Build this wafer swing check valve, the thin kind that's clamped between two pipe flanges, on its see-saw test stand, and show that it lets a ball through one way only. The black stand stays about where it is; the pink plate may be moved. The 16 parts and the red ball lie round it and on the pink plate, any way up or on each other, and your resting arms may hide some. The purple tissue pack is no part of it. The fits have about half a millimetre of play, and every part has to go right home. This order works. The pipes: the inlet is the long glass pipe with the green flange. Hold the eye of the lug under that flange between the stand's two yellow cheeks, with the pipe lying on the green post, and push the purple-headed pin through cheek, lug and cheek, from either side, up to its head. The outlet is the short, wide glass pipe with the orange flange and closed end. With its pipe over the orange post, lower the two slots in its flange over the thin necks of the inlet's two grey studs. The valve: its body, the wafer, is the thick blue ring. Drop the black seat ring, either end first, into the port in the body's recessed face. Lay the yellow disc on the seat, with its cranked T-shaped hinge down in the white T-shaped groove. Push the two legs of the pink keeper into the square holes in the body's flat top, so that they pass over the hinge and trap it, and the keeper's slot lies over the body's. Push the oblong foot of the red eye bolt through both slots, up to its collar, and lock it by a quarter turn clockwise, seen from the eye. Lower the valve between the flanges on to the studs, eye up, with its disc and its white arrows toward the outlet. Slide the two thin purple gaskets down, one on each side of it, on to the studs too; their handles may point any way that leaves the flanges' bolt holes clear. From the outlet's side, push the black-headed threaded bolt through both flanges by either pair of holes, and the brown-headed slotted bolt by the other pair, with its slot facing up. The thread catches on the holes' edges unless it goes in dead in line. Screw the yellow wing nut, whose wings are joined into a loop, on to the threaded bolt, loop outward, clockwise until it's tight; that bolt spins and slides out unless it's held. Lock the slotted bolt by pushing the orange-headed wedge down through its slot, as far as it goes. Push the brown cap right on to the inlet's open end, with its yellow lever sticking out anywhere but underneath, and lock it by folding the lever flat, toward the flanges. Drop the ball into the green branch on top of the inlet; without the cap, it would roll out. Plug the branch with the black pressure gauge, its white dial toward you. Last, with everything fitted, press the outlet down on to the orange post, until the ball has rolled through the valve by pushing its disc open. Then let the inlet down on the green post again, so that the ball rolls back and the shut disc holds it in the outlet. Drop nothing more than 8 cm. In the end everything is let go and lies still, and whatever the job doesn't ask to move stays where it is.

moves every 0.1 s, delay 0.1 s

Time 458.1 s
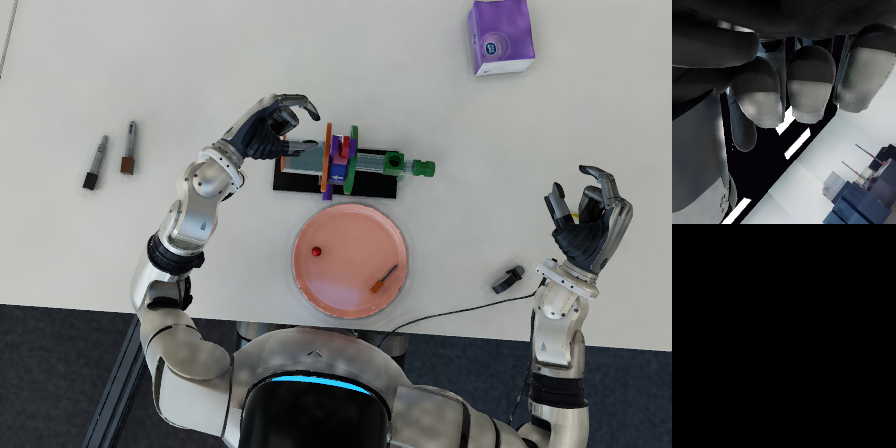C583 R572655282455519587430553452027e565667199 L492668300599511491510498600027e438680249

hold
L498500501
hold
hold
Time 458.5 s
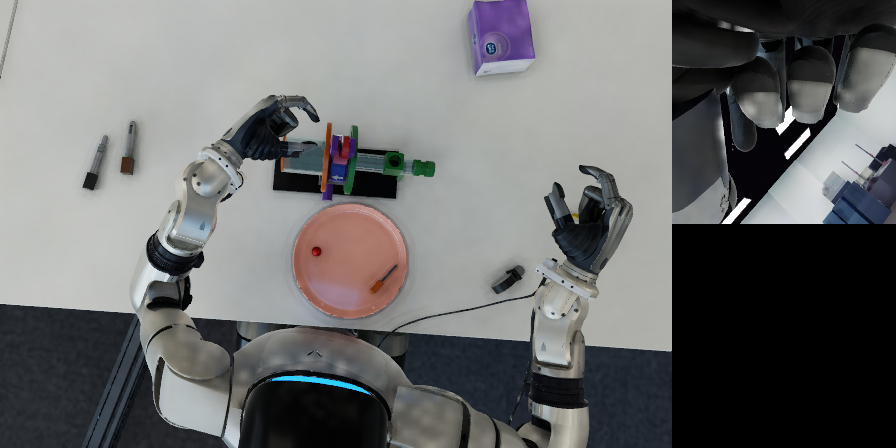C583 R572655282455519587430553452027e565667199 L491668300599510490510500600027e437680249

hold
L497501503500498500500e500501499
L491503510500493500500e501502499
L480507520500486501500e503504498
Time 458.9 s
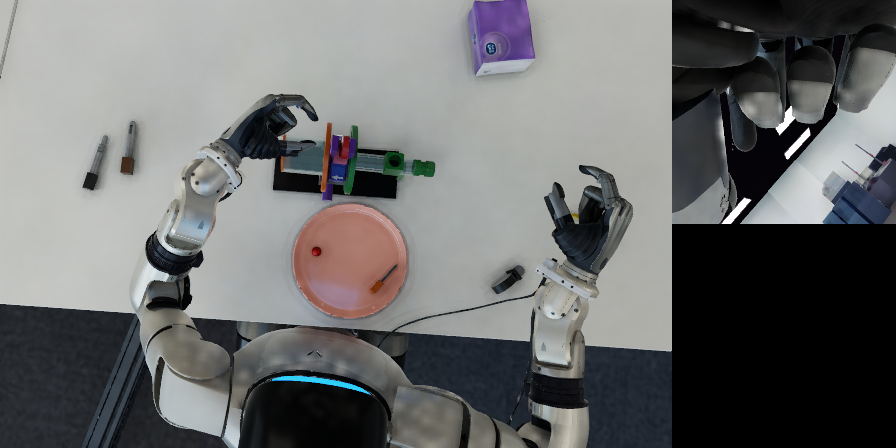C583 R572655282455519587430553452027e565667199 L491668300599510491509500600027e438680249

L467512530499478503500e505506497
L455517537498471505500e506507497
L442523539496466506500e507507497
L431530537494462508500e508508496
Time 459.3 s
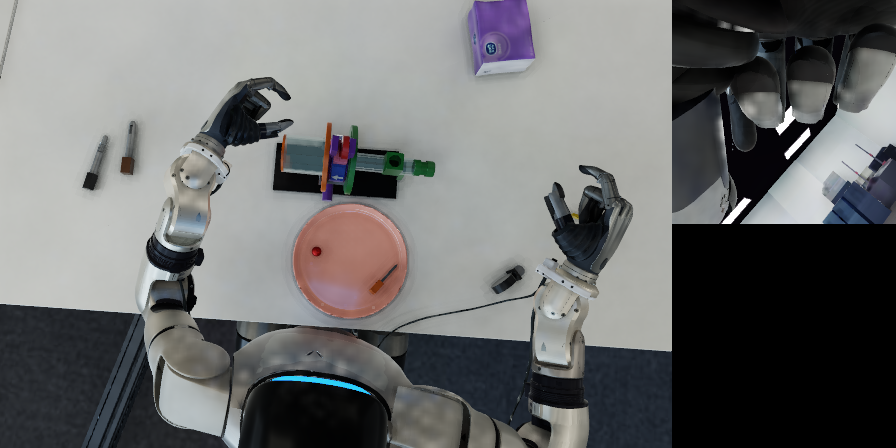C583 R572655282455519587430553452027e565667199 L480672310598512516484502599027e439682248

L421537531491459509500e509509495
L414543521489457511500e510509494
L410548508486456512500e510510493
L411551494484457514500e510510493
